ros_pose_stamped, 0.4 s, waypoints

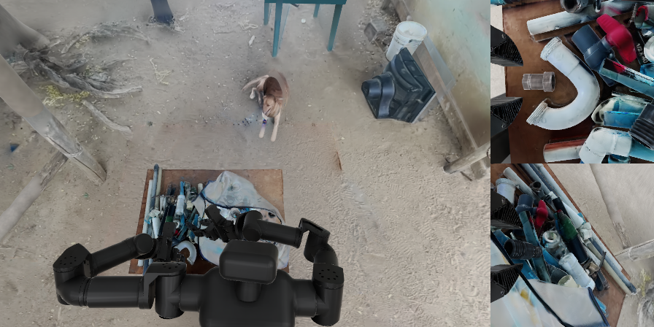R 325 248 128, 27 71 -64, 78 -56 -29, 42. L 172 337 75, 0 -6 -100, 0 -100 6, 38. Camera -86 -3 1465, 50 3 -87, 4 -100 -1
right_pose: {position: {x: 0.3245, y: 0.2479, z: 0.1283}, orientation: {x: -0.832, y: -0.360, z: -0.294, w: 0.302}}
right_gripper: {position: 0.0423}
left_pose: {position: {x: 0.1723, y: 0.3371, z: 0.0748}, orientation: {x: 1.000, y: 0.001, z: 0.002, w: 0.028}}
left_gripper: {position: 0.0380}

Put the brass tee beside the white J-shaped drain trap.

right_pose: {position: {x: 0.3226, y: 0.2020, z: 0.2052}, orientation: {x: -0.829, y: -0.363, z: -0.298, w: 0.304}}
right_gripper: {position: 0.0427}
left_pose: {position: {x: 0.1759, y: 0.3370, z: 0.1415}, orientation: {x: 1.000, y: -0.001, z: 0.008, w: 0.027}}
left_gripper: {position: 0.0368}
